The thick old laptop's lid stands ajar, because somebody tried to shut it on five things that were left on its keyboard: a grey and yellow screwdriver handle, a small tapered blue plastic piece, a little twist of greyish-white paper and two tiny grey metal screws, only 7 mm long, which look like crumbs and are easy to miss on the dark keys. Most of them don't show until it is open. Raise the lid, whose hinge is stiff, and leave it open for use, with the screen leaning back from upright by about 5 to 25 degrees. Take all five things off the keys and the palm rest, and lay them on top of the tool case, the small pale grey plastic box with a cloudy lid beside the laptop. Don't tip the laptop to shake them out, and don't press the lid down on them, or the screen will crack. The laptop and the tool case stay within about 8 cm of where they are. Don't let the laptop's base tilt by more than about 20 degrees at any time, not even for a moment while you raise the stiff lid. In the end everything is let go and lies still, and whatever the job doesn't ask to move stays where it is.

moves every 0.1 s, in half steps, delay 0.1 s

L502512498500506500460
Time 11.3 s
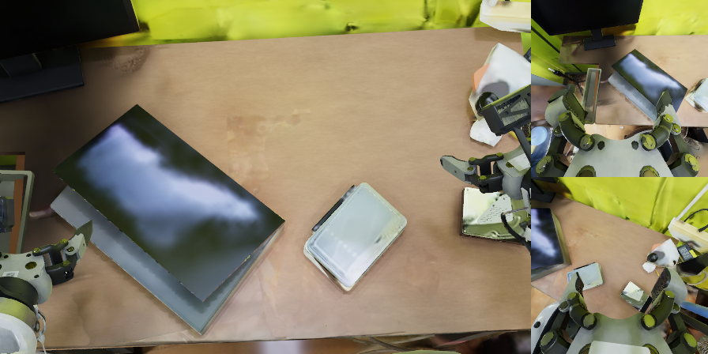C571 R573710339461558571588501547121e594702221 L430702308495556583600499507120e447700185

L507524497502514500460
L507544493502522500460
L510554491502528498460
L508564489502530498460
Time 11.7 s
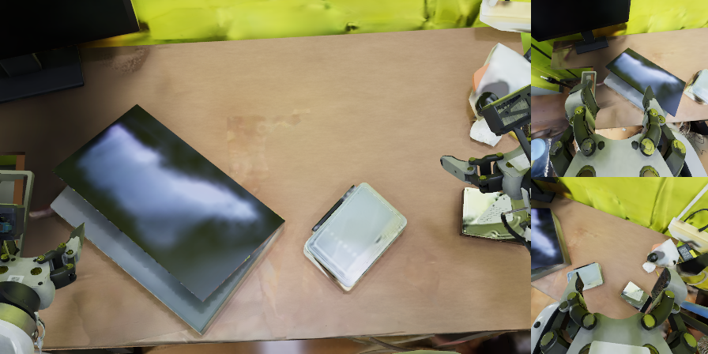C571 R573710339461558571588501547121e594702221 L432706308504554584600499496077e445699182

L508566491502530500460
L508568489502532500460
L510566491502532498467
L510572491502530498483
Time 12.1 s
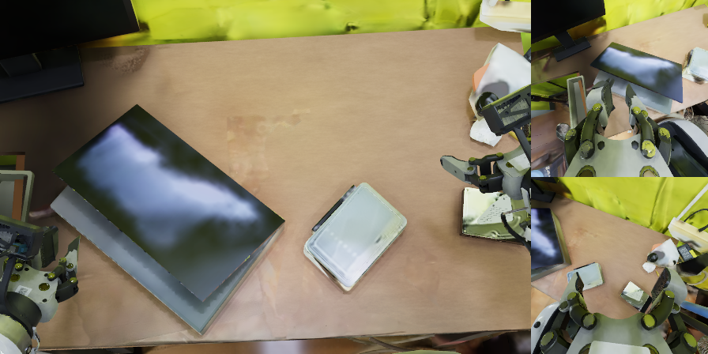C571 R573710339461558571588501547121e594702221 L436719306527550582595499470009e438697179

L513570494504532499500
L515574492502532500500
L515570494502528500500e439480522
L512552498500520500500e438476516
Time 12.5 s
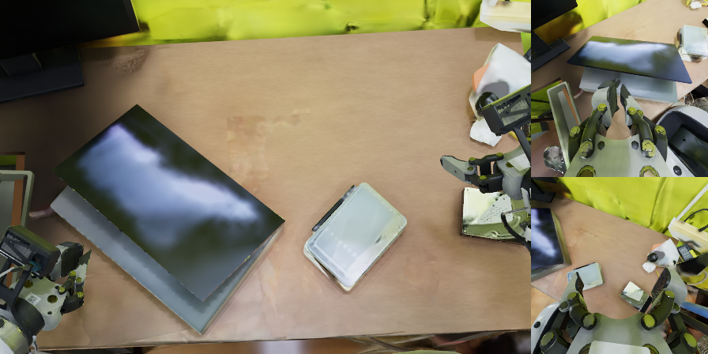C571 R573710339461558571588501547121e594702221 L438732305543548576587500451000e431696181

L507548495498514502500
L510540500502510500500
L512538498500508500500
L510530500500508500500e465482516
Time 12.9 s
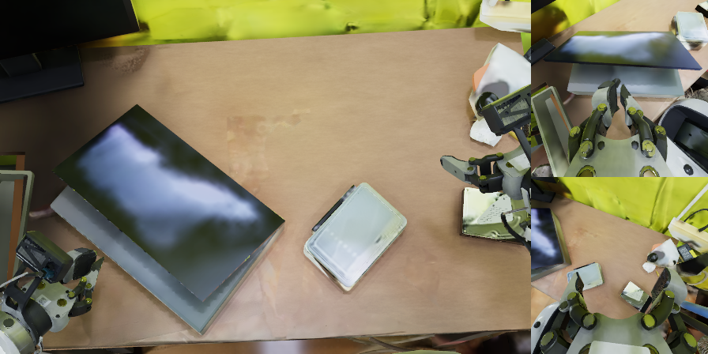C571 R573710339461558571588501547121e594702221 L441742305552547571580500441000e423692185

L508522501500506500500e459478515
L503518496498506502500
L506512499
L504512501
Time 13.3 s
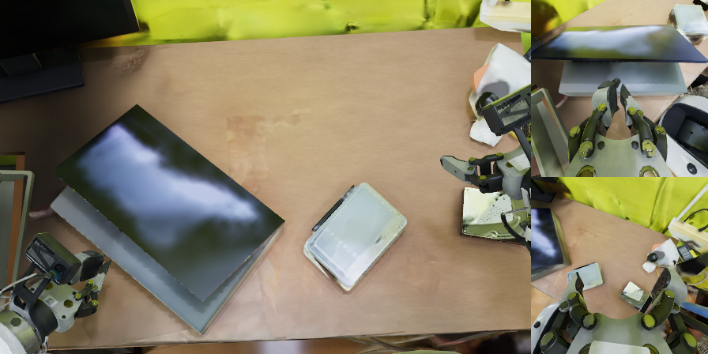C571 R573710339461558571588501547121e594702221 L442746305555547569578500438000e418690187

L506514501e485490506
L508514501e483490507
L506516499
L504510501
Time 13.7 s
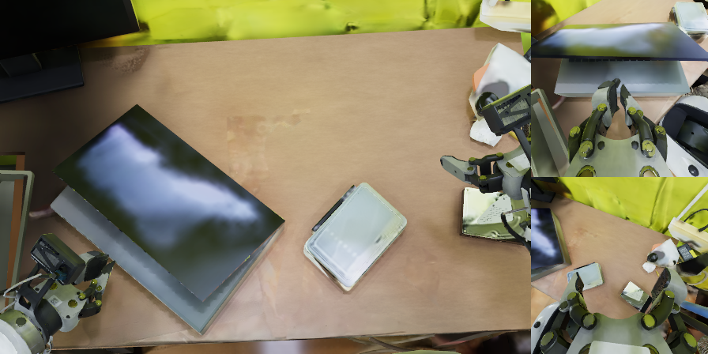C571 R573710339461558571588501547121e594702221 L444749305555547569578500437000e416689188

hold
hold
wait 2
L512506514
L523514530
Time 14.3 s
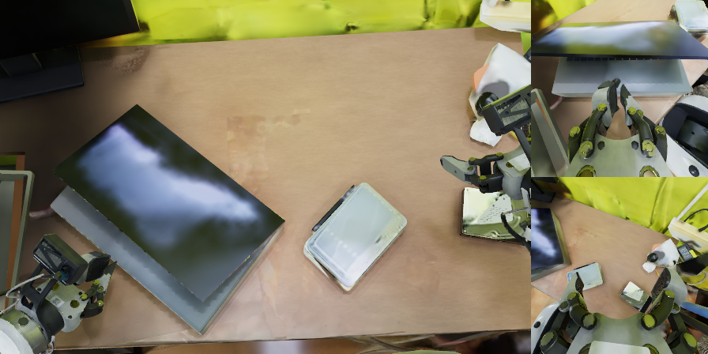C571 R573710339461558571588501547121e594702221 L444750306555547569578500437000e417689190

L534516540
L533516542
L532500540
L530486538e503500531
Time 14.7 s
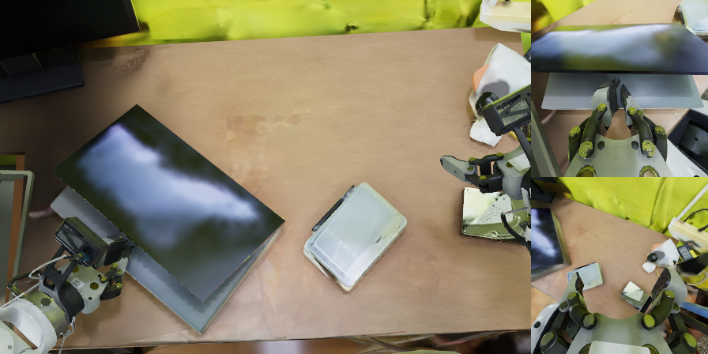C571 R573710339461558571588501547121e594702221 L450753313555547569578500437000e420692196

L521464530e493494517
L518446523
L523420532
L528406537504500501500
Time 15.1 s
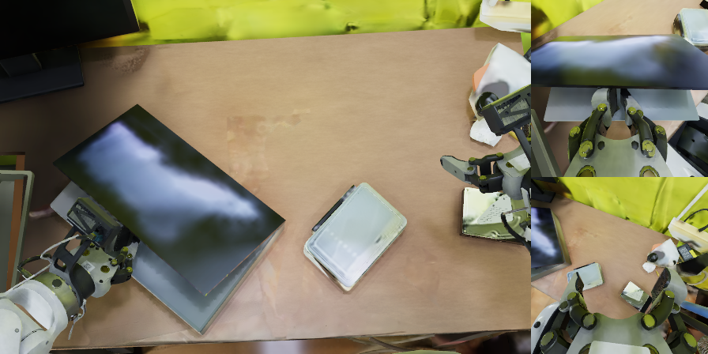C571 R573710339461558571588501547121e594702221 L454748317555549568578499437000e420691200

L535404546502500502500
L540406553500502502500
L547412561500502502500
L550418565497500504500
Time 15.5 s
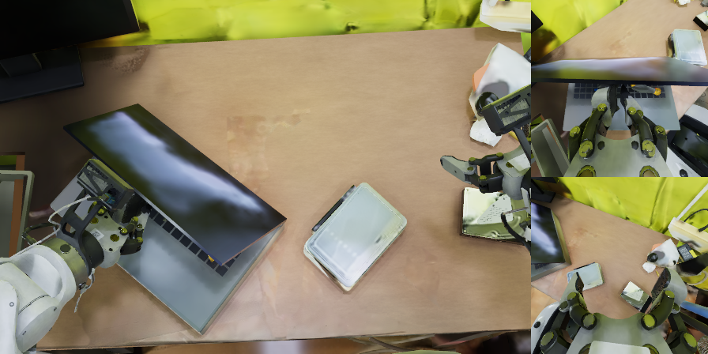C571 R573710339461558571588501547121e594702221 L459735324553552566578500437000e421691204

L553434562497500504500
L551444561500502502500
L541462547498502502500
L541470547498502502500
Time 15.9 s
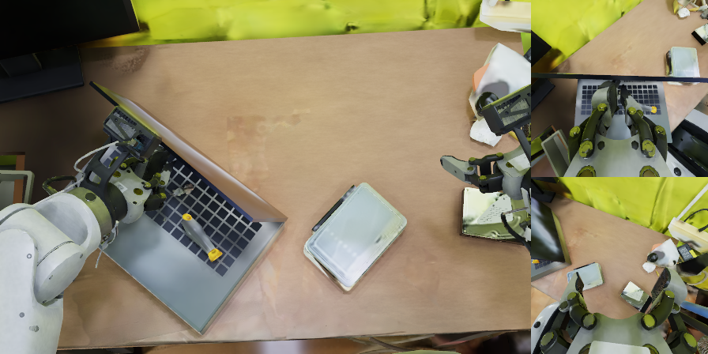C571 R573710339461558571588501547121e594702221 L469723337551557564578500438000e427690218

L546474552495502503500
L543478548
L537484543497500504500
L530494538
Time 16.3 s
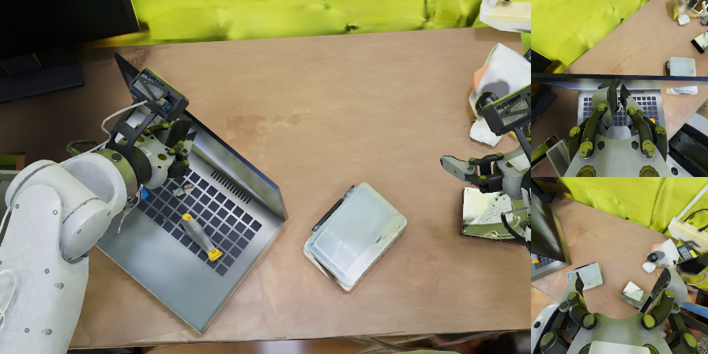C571 R573710339461558571588501547121e594702221 L476719346550560562578500437000e432687229

L529494531498500502500
L524496526
L521496522498502502500
L512494512
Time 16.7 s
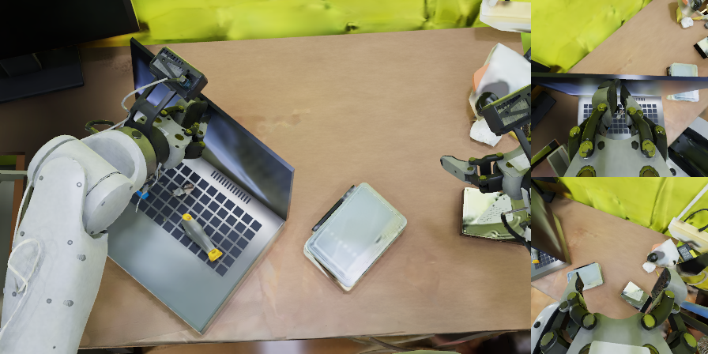C571 R573710339461558571588501547121e594702221 L481719352549562561578500437000e436684235

L511494510
L511500510
L512500510500500502500
L512500510
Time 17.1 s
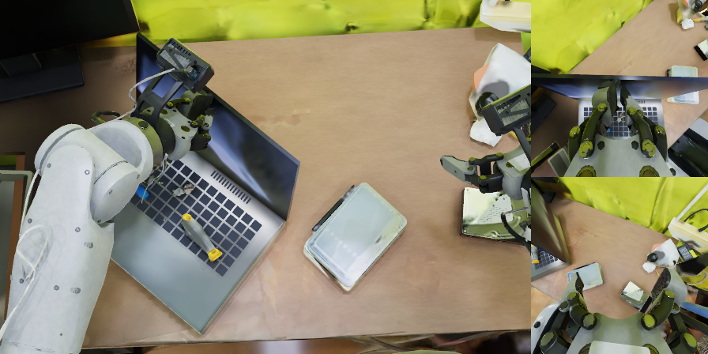C571 R573710339461558571588501547121e594702221 L483719354548563561578500437000e438682238

L514500511
L512498510
L507498505
L506498501
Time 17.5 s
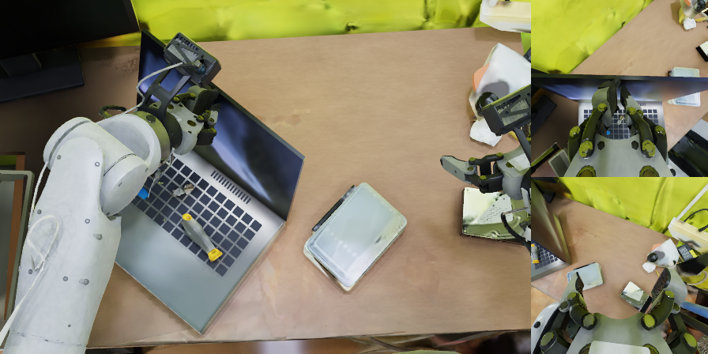C571 R573710339461558571588501547121e594702221 L484719356548564560578501437000e439681240

L504498501
hold
L504498501
hold
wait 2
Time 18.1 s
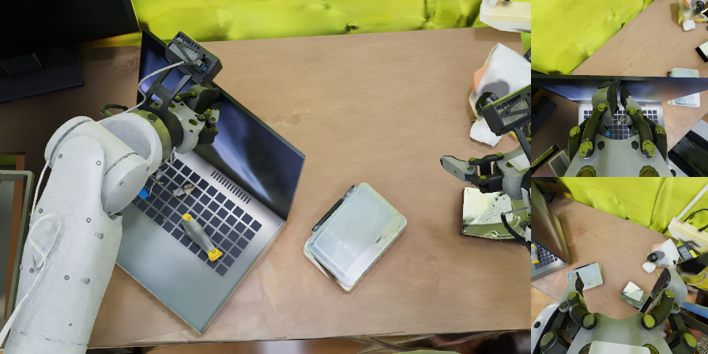C571 R573710339461558571588501547121e594702221 L485719356548564561578501437000e439681240

hold
R484512487496498497460 L485500483498500500531
R467522476493496495460 L467500466498500500531
R451532465489494494460 L442512460495500503523
R448534461489494494460 L431522462495500505506
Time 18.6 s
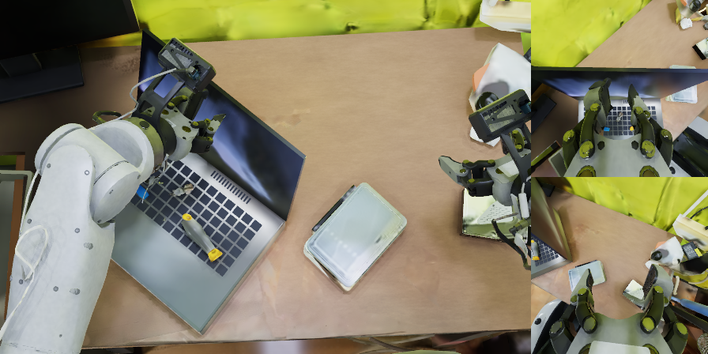C571 R569712337462561569587500548084e593703220 L481718352549564560577500437027e436683237

R448534461489494494464 L433522466495500505500
R448536459489494492479 L432528472491502507500
R446536458489492492493e503498480 L431532478490502509500
R442536458489492494500e507498485 L426532483490500511500
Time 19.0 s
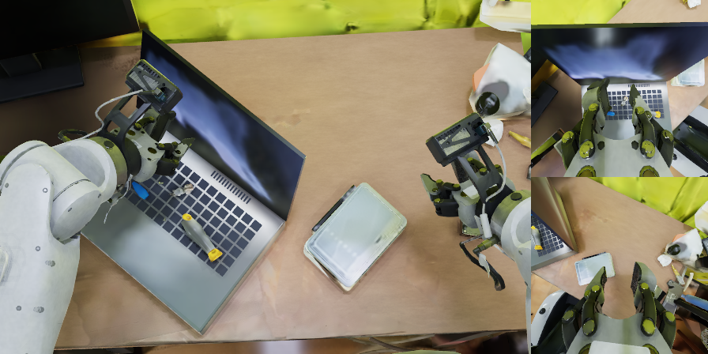C571 R561718330463568564586499551044e591703217 L471722346548567556576500435030e431684232

R468522474493496495500 L451520488493500507500
R466522474493496495500 L451520492493500507500
R457530466491494492500 L441530488490502509500
R443536456489492494500 L423538485488500510500
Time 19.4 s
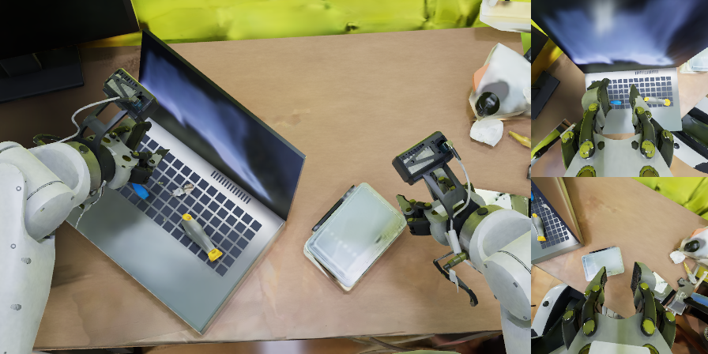C571 R553724324464573558584498554043e591703215 L461727344545572552575501434030e427682232

R466522472492496497500e509498497 L453524490493500507500
R464522474492496497500e512498502 L453522492493500507500
R459530469491494492500 L441530488490502509500
R446536458487492492500 L423536485488502510500
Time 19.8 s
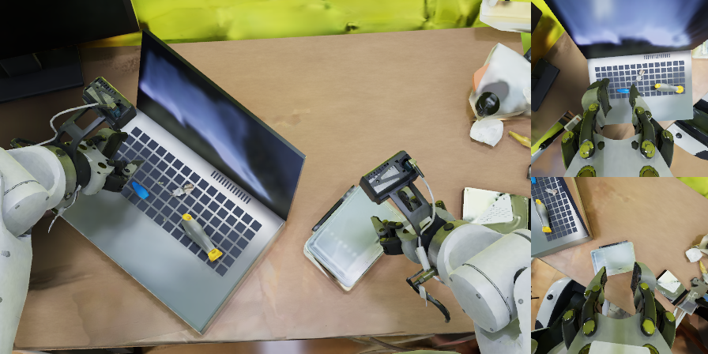C571 R543730317465578552582499557043e591703214 L450733341542578546574501432030e424679233

R466522474492496497500 L451522492493500507500e477478506
R461518479494496497500 L457518493495500507500e477476506
R451526476491496492500e491504515 L447526489492502509500
R435532467489494494500e487504518 L433532487490502511500
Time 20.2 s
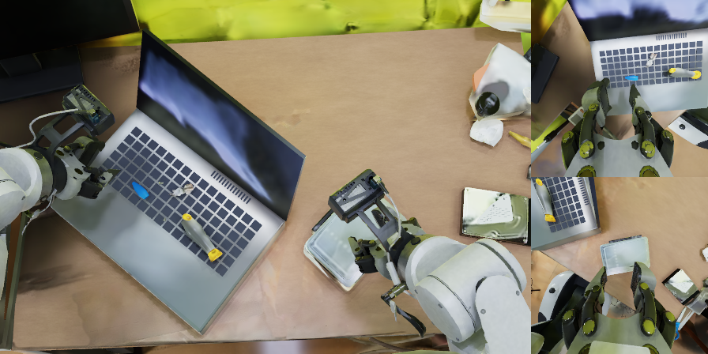C571 R537735312467582547580498560043e589703214 L442737340539582542573501431030e420676235

R435528475491494494500 L447524489493500507500
R433528479491494494500 L461514493495500505500
R428524484491496494500 L469514493495500505500
R424520491491498494500 L480508497e487482506
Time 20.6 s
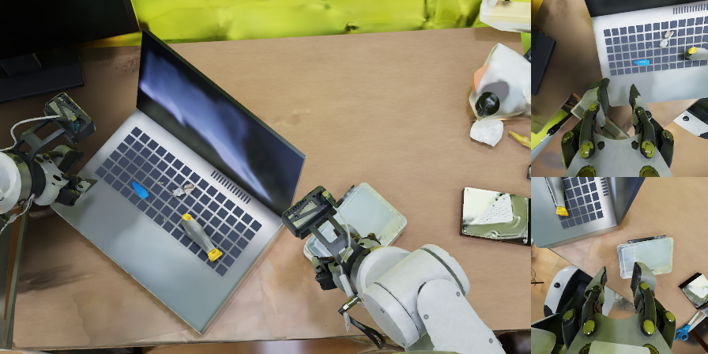C571 R523742306470587538578499563043e583705218 L431743338535586537572501430030e419672238

R421514499492498497500 L490504496e485484504
R422512503494498497500 L488502496
R423508509494500497500 L490502498
R424504518 L494500499
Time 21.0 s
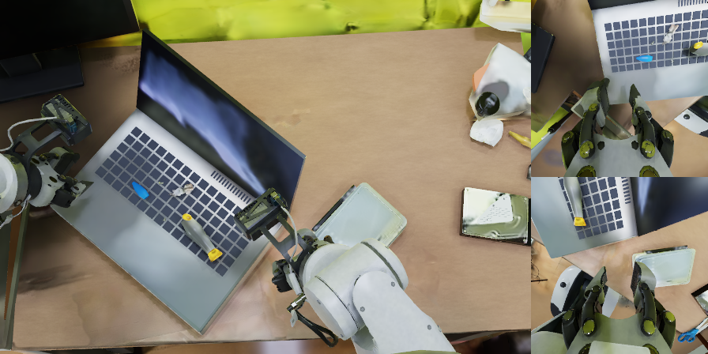C571 R509746305473590533578500563043e573705224 L430743337535586536572501430030e417670238

R423500524496500499500 L494500499
R425500526496502497500 L496500499e489488502
R424496528 Le489486502
R426494528498502500500 L494500499
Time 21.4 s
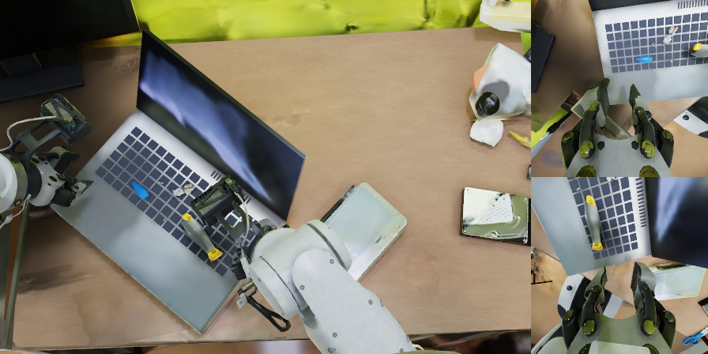C571 R494747310476592531578500562043e561703232 L430743337535586536572500431030e417669238

R454494519
R461496516
R461502516e480484533
R459500515500502500500e480482537
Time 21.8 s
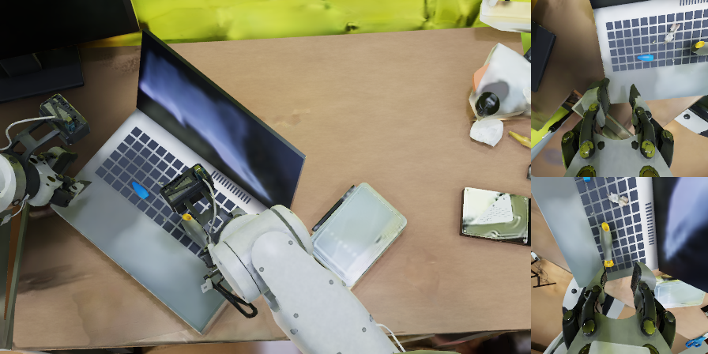C571 R485747313476592530579501561043e553700238 L430743337534587536572501430030e416669238

R469500517
R474500512500500498500 Le489486502
R479498507 Le489484504
R483502505 L496502497
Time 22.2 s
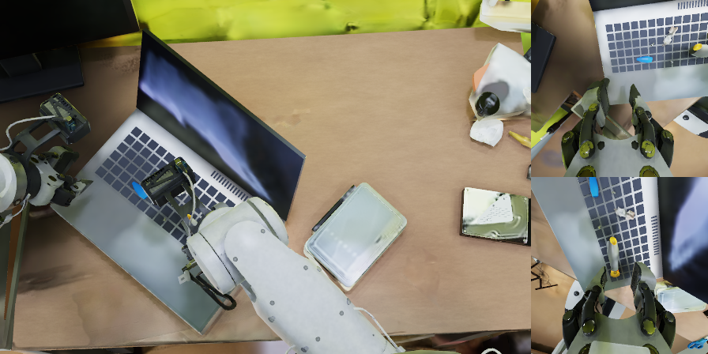C571 R479747316477593530580500561043e550697243 L430743337535586537572500431030e415668239

R489506506e503492521
R491510505e506494523
R496510510500500498500
R495510507
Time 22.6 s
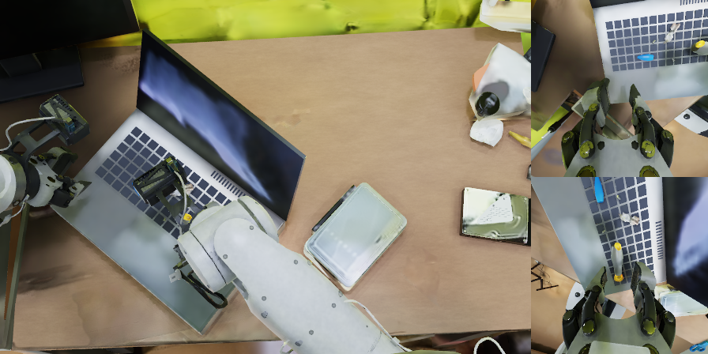C571 R477748316477592530580500561043e550696245 L429743337534587536572501431030e415667239

R493504505
R496500501 Le493488503
Re507498509 Le495490503
Re507498509 L496500499
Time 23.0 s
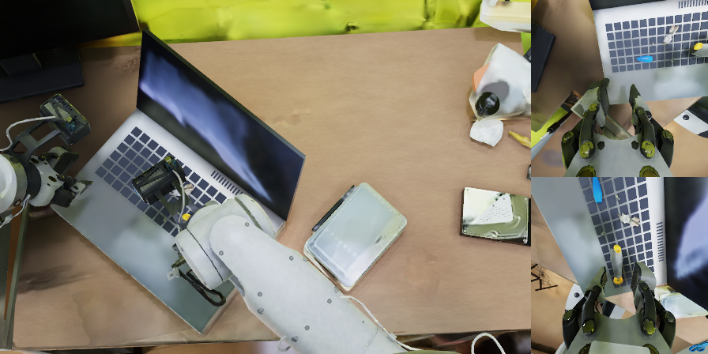C571 R476750317477593530580500560043e549696247 L430743337535586537572500431030e414666239

R501498504
R499498504
hold
hold
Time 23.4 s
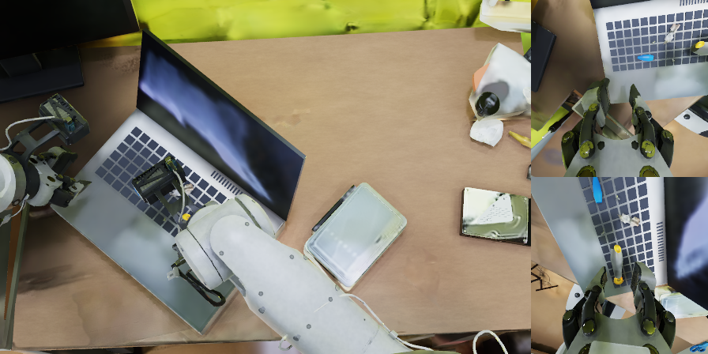C571 R476750317477593530580500560043e550695247 L429743337534587536572501430030e414666239

hold
hold
hold
hold
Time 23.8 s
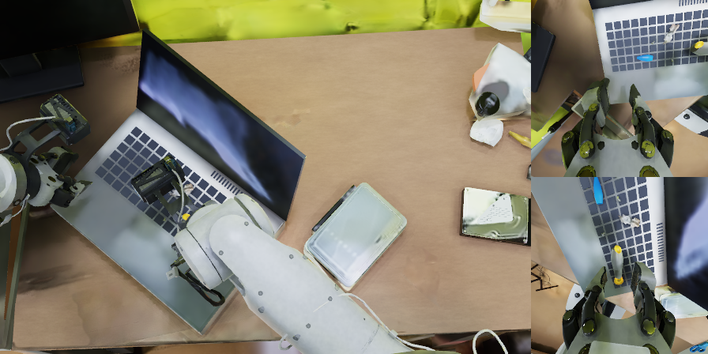C571 R476750317477593530580500560043e550695247 L430743337534587536572501430030e414666239

R501514496
R499526494
R499522492
R499522492
R497520495
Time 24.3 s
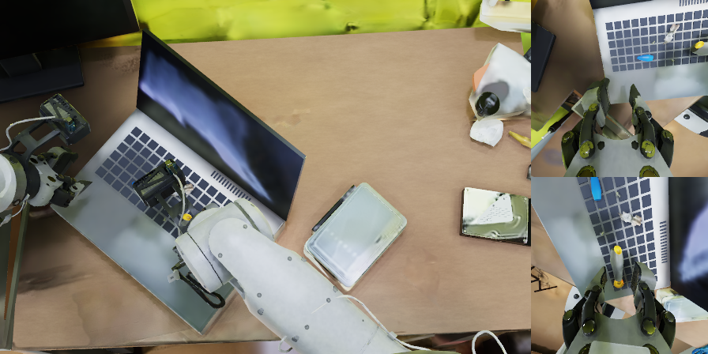C571 R476753317477593530580500560043e550696247 L430743337534587536572501430030e414665239

R499522494e509500510
R499518494e511498510
R506512503
R504512501
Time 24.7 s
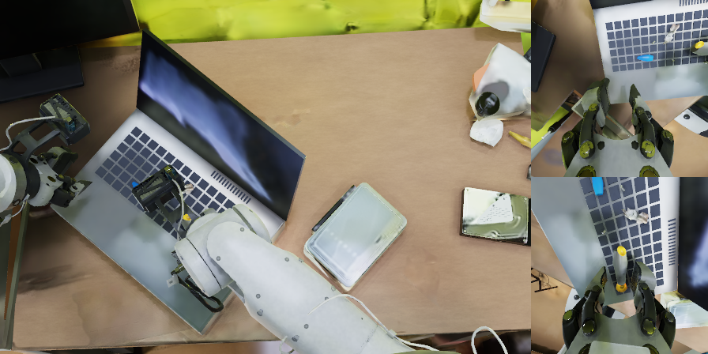C571 R475756316477593530580500560043e551695248 L430743337534587536572501430030e414665239

R502514500
R502516498
R500510498
hold
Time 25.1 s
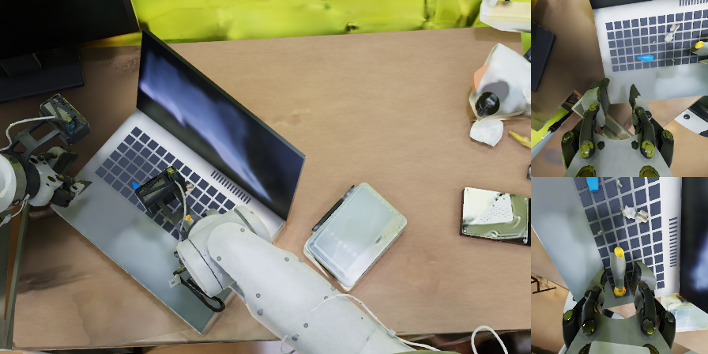C571 R476759317477593530580500560043e551695248 L430743337534587536572501430030e414665239

hold
hold
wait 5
R500500500500502500460
R500500500500502500460
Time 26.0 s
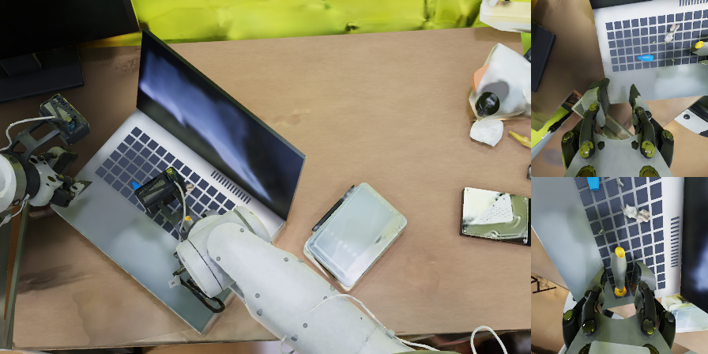C571 R475759316477593530580500560036e551695248 L430743337534587536572501430030e414665239

R502500500500500500471
R502500500500500500482
R502500500500500500482
R502500500500500500482
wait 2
R504476499 L504502501498492500500
R507452497 L510504500498484500500
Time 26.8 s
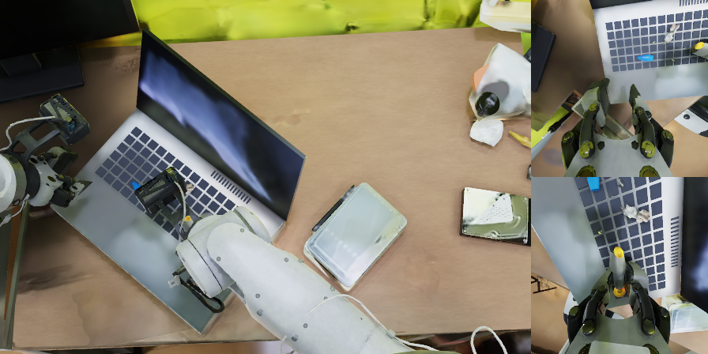C571 R476758316477593530580500560019e551696248 L429743337534587537573501432030e414666239

R528450492502504500490 L519506497496480499500
R551462484502506500490 L519508497496478499500
R563476478500506500490 L519506497496478499500
R565488476500508500490 L519506497496478499500
